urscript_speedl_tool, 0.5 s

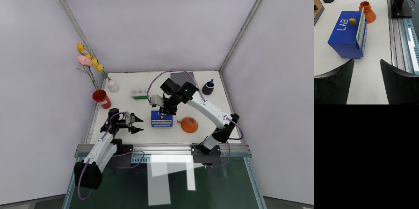R 39 700 348, -46 89 0, 4 2 -100, 39. L -132 823 312, 97 20 12, 12 2 -99, 59. Camera 962, -3 87 50, 100 3 0

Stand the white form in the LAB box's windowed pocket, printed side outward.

speedl(in_tool([0.001, 0.000, -0.003, 0.00, 0.00, 0.00]), a=5) # right
rq_move(138) # right
speedl(in_tool([0.000, 0.000, 0.000, 0.00, 0.00, 0.00]), a=5) # left
rq_move(80) # left
